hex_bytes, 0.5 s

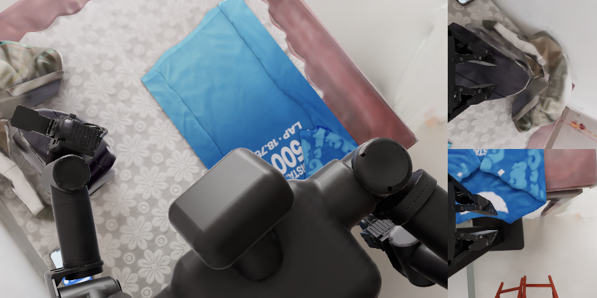R 361 1451 26, 0 100 0, 55 0 -83, 36. L -416 1368 251, -43 89 14, 30 0 95, 44. Camera 1505, 0 99 16, 100 0 0

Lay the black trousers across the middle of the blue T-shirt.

800800800800800800A6E8087FE7FC7F17FA803FFF
